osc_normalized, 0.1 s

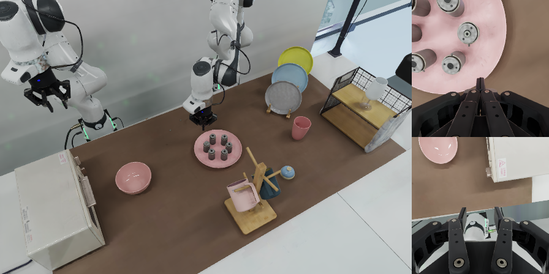R 318 -500 411, 0 0 -100, -16 -99 0, 44. L 404 19 95, 0 1 -100, -53 -85 -1, 0. Camera 1169 -395 1100, -55 31 -78, 49 87 0

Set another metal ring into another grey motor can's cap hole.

[0.000, 0.000, 0.000, 0.000, 0.000, 0.000, -0.01, -0.080, 0.022, -0.018, 0.000, 0.000, 0.000, 1.00]
